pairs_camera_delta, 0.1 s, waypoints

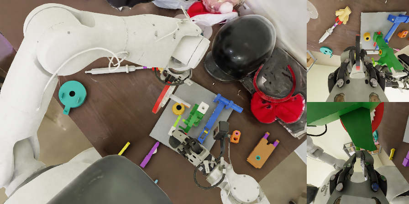R 63 94 1074, -73 -66 21, -11 41 91, 13. L 61 -73 1100, -5 24 97, 86 51 -9, 13. Camera 1264, 0 -17 -98

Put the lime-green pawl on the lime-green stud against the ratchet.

R: position x=+2 y=+1 z=+1 rotation rx=-0.3 ry=+0.7 rz=+2.0 grip=-13 | L: position x=+0 y=+0 z=+0 rotation rx=+0.1 ry=-0.1 rz=+0.0 grip=-13
